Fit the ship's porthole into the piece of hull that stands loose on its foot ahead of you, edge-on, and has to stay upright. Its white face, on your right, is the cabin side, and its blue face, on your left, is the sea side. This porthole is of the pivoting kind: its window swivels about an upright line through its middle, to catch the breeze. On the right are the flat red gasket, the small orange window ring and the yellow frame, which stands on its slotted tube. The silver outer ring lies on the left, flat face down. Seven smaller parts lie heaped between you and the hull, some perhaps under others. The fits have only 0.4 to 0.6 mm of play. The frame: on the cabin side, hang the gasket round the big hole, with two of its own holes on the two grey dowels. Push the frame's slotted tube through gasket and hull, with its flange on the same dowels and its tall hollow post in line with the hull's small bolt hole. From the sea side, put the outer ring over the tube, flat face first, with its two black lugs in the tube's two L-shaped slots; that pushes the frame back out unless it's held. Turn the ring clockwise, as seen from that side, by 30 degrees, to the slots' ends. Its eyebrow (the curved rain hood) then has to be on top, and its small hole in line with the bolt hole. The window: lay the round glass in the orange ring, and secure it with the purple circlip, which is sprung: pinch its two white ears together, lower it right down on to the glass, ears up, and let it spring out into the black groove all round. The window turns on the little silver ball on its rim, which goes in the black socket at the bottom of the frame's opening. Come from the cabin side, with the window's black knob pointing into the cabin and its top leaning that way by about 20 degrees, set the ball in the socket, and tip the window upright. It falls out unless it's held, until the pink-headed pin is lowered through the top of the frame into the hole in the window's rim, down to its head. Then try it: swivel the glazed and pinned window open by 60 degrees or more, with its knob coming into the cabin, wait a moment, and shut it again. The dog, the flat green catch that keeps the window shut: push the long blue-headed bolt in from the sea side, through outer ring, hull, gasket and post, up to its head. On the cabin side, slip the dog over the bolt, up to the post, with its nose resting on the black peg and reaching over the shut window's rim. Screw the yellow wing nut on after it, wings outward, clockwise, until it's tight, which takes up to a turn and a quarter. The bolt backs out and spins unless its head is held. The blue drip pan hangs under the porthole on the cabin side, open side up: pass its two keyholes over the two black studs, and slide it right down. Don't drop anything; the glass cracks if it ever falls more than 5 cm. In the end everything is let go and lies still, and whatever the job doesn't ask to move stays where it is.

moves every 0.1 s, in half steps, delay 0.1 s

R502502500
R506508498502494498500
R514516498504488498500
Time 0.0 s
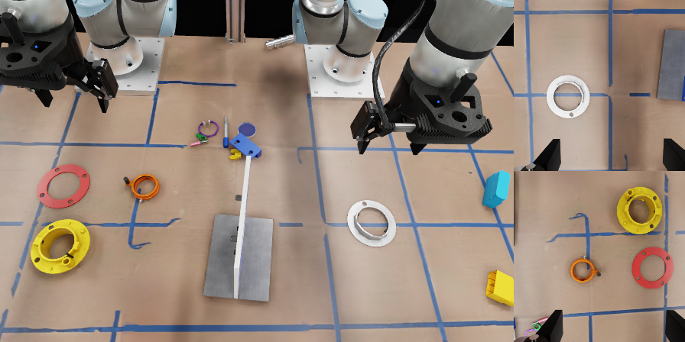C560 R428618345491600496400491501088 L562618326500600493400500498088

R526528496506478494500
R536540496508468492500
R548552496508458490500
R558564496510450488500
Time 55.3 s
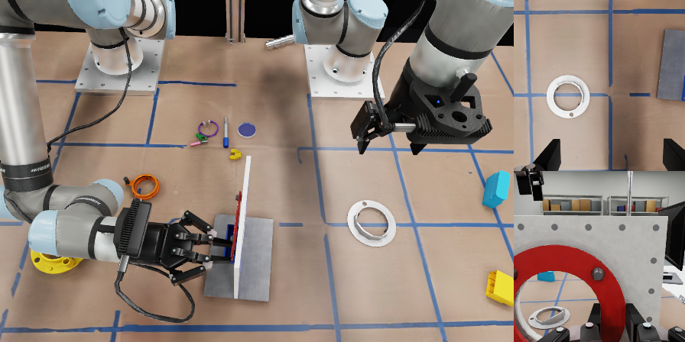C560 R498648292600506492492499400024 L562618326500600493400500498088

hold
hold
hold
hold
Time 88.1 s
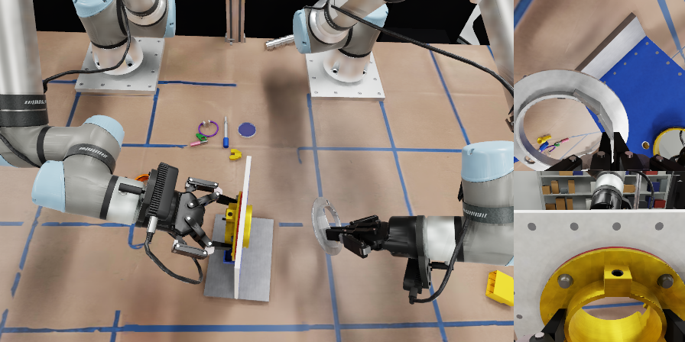C560 R500649305594534493492500400083 L545661306418554522448448433005

L454474504498520532496
L446468504496522538496
L440460502496524544496
L436454500494522548496
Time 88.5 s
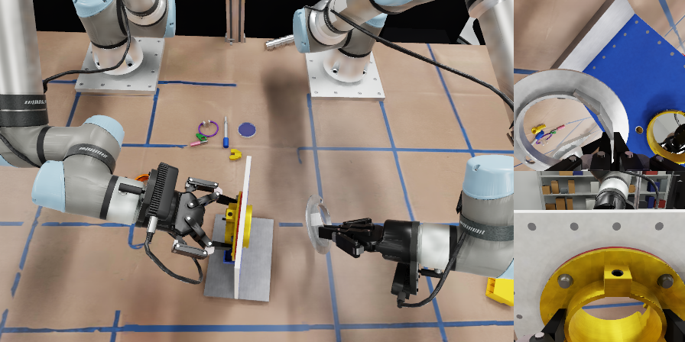C560 R500649305594534493492500400083 L539658306414542528450440438005

L432448496494520552496
L430444492494516554496
L430440488494512554496
L430440484494506554496
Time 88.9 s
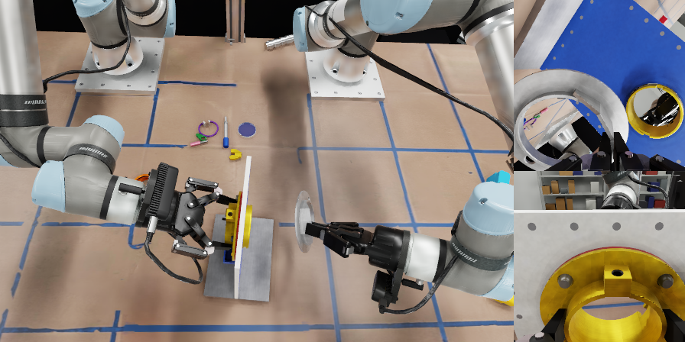C560 R500649305594534493492500400083 L531652306409523535460428443005

L432440480492502552496
L436442476492498548496
L438446474492494544496
L444450472494492540496
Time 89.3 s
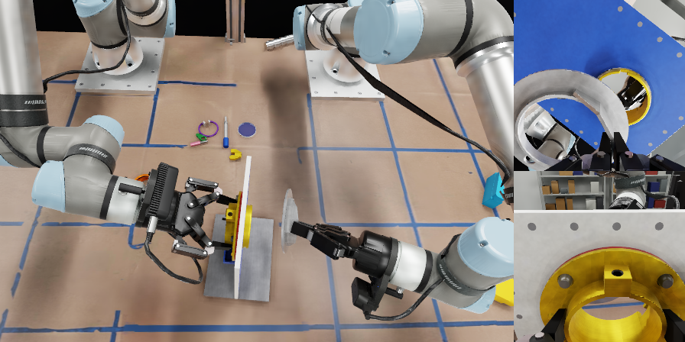C560 R500649305594534493492500400083 L523645303407504535476420446005

L448458472494490534496
L454464474496490530496
L460470476496490524496
L468476480496492518496
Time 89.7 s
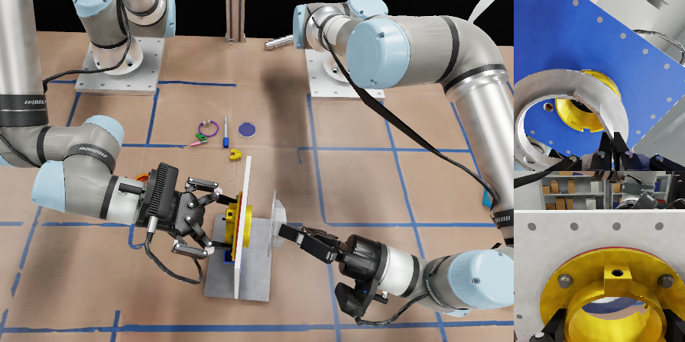C560 R500649305594534493492500400083 L517640300405492531490416447005

L476484486498494512496
L486490492498496508496
L492494496
L496496498
